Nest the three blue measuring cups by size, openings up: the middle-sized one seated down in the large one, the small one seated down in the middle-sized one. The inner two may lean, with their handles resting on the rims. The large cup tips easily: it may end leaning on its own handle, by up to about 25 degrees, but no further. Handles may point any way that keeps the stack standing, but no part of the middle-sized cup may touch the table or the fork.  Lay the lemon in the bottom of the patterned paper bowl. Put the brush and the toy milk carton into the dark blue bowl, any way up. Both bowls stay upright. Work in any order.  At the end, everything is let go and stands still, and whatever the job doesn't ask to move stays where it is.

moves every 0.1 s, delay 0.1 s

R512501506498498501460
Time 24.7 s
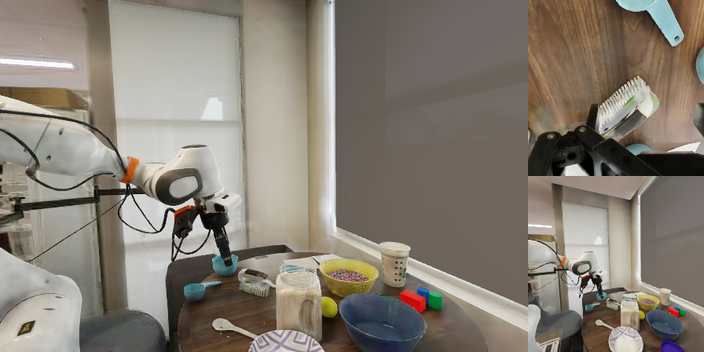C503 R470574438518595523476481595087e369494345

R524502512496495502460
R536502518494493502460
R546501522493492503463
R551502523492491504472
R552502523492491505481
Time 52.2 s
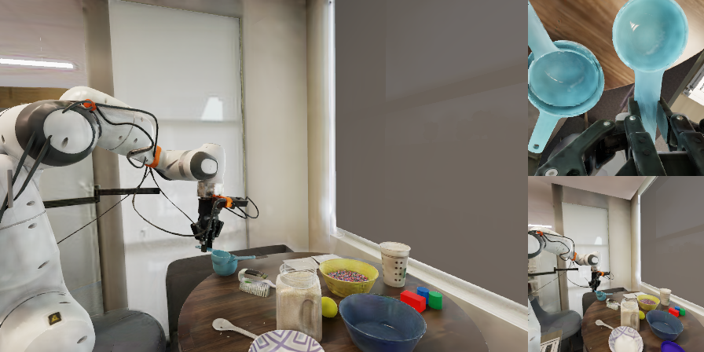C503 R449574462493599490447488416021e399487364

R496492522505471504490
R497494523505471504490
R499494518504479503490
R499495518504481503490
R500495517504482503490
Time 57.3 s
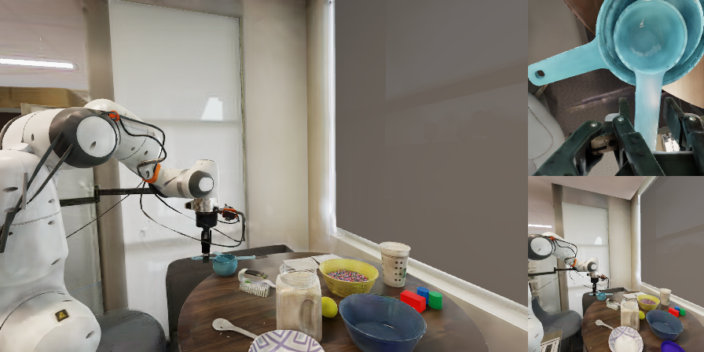C503 R447588474498600497516497401038e404488370

hold
hold
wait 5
R500486500
R501471500500501500500
R511465493500507500500
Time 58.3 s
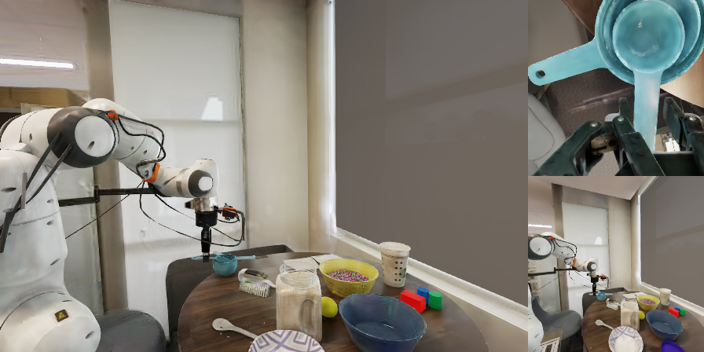C503 R447587474498600497515498401038e403488369

R520464487500512500500
R530472480500516500512
R535480476500518501512
R537486474499519501509
R537490473499519501500
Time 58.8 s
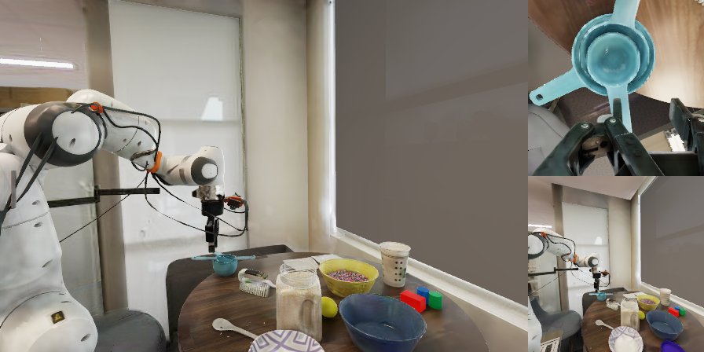C503 R455576468499600499498499400050e401487365

R536492473499519501500
R536493473500519501500
R536494472500519500500
R536496471500519500500
R523497479500513501500
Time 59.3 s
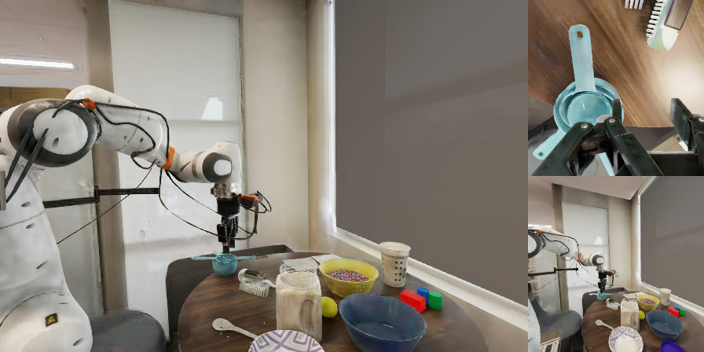C503 R471574458500600500473500404050e401487362

R520499481500512501500
R518500483500511501500
R519500484500511501500
R515500488500508501500
R513501490500507500500
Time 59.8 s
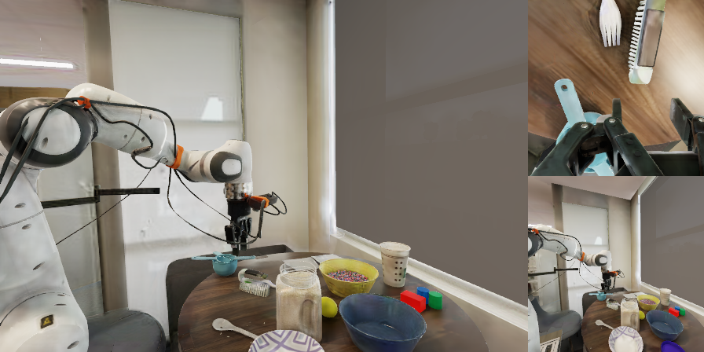C503 R479573451500600500458500409050e402487361

R511501492500506500500
R510502492500506500500
R510503493500505500500
R510503494500505500500
R510503495501504500500
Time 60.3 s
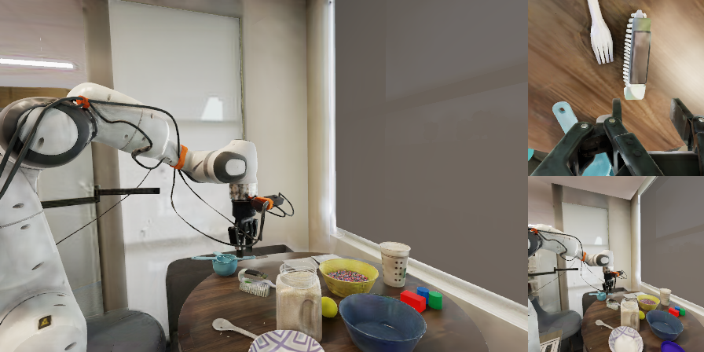C503 R483574447500600500451500413050e402487361

R510503496501504500500
R510503496501504500500
R508503498501503500500
R506502500
R505502502
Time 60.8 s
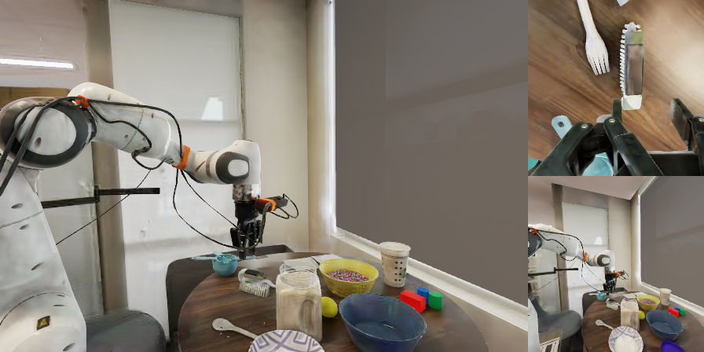C503 R485574444500600499447499415050e402487361

R504502503
R504502503
R504502503
R504502503
R502502503
R501502503
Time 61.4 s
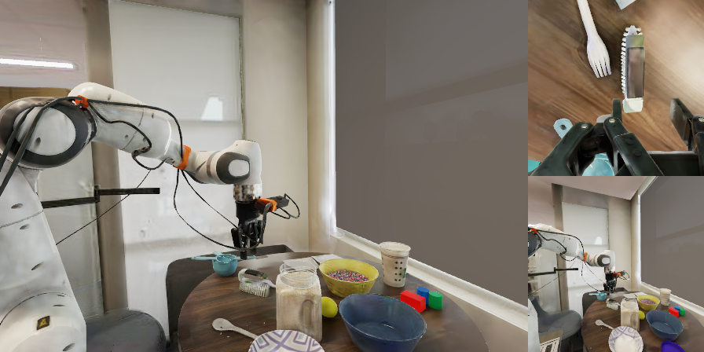C503 R486574444500600500447500415050e402487361

R500502503
R500501503
hold
hold
hold
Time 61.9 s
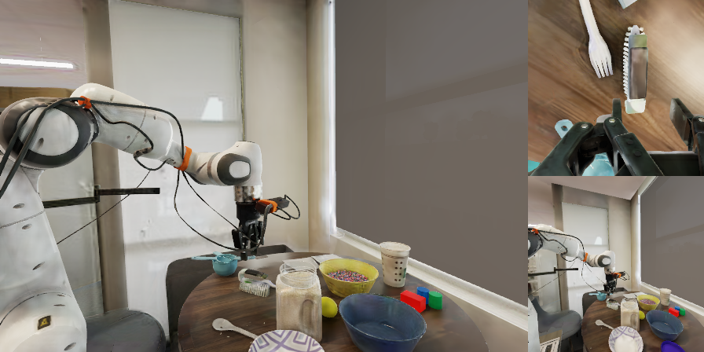C503 R486575445500600500447500415050e403487361

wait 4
R500511501500499500500
R501522500500498500500
R500525500
R499528498
R498526497
R498523497500497500500
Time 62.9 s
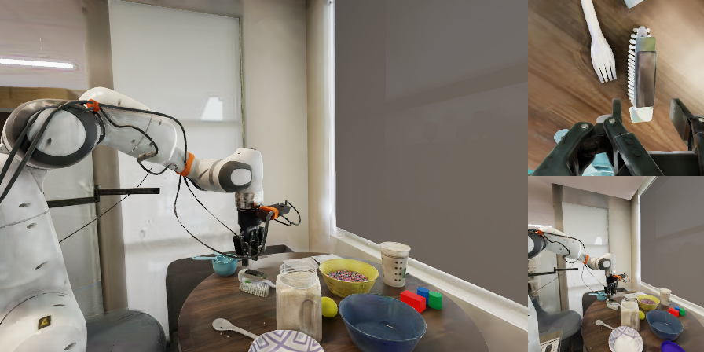C503 R487581446500600500447500415050e405487363

R498520496500497500500
R498517496
R498512496
R498510496
R498510496
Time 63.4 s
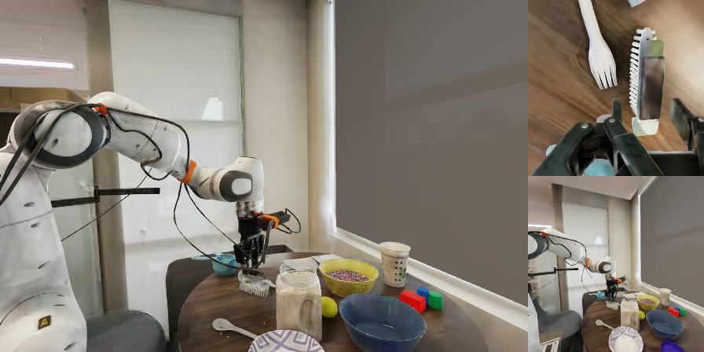C503 R487587446500600500448500415050e406487364

R498512496
R498513496
R498511496
R498508496
R498505496
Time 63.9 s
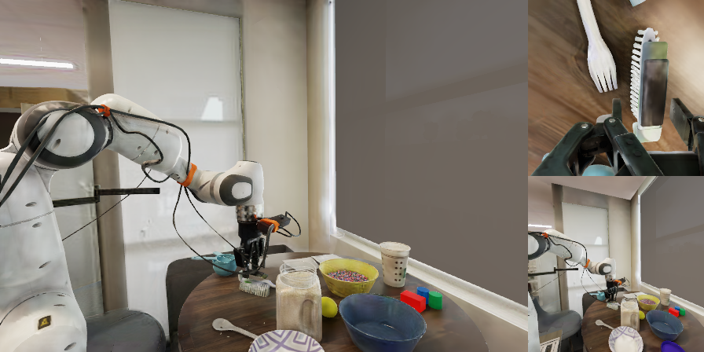C503 R487589446500600500448500415050e407488364

R498504496
R498503496
R499501497500499500460
R499500498500499500460
R499498498500500500460
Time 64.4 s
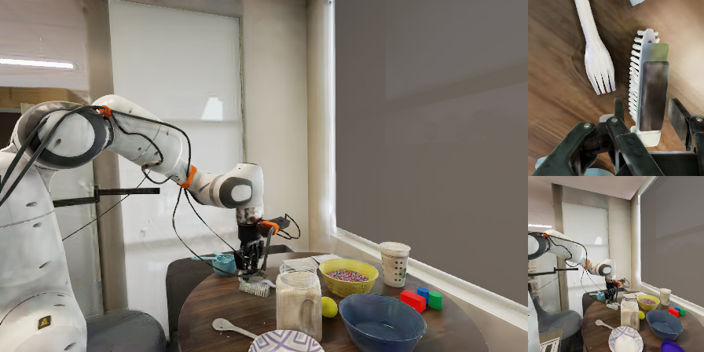C503 R487591446499600500449500414042e407488364

R499498499500500500462
R499498499500500500471
R499499499500500500479
R500499499500500500479
R500499499500500500479
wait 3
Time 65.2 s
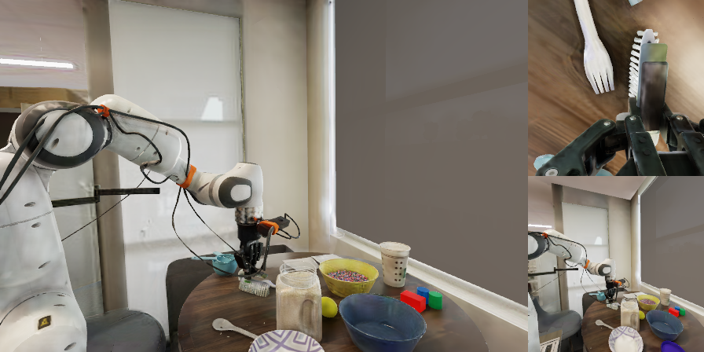C503 R486591445500600500449500414021e406487364

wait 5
R500485499
R501470499
R504457497500501500490
R507449495
R513450491500502501490
R518453488499502501490
R524459485499503502490
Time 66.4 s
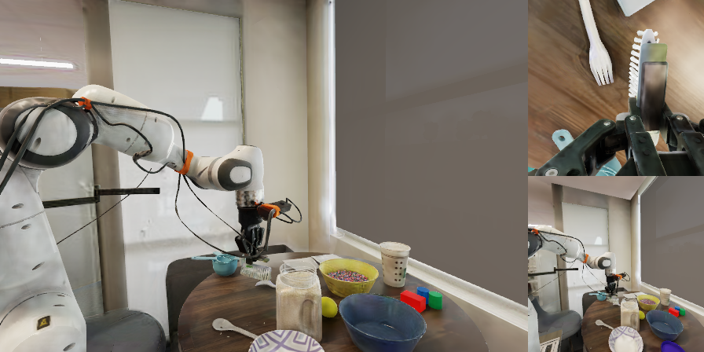C503 R489576443501600502448502414021e403487361

R527463484498502502490
R531468482498502502490
R533471482498502502490
R536475481498502501490
R539479481498502502490
